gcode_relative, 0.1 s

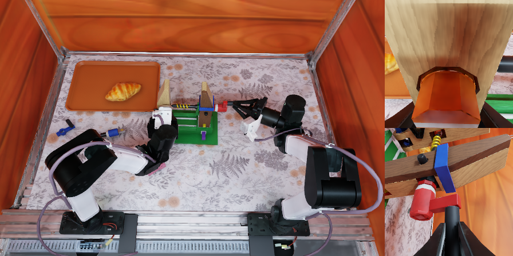R 357 -164 194, 47 88 -12, 24 1 97, 14. L 361 83 119, 96 -2 -27, -2 -100 -1, 42. Camera -146 5 957, 48 -2 -88, 0 -100 3

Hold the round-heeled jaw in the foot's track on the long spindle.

T1 G91 G1 X0.0 Y0.0 Z0.0 A0.0 B0.0 C0.0 S0.0
T2 G91 G1 X-0.1 Y-4.7 Z-1.1 A0.0 B0.0 C0.0 S0.0
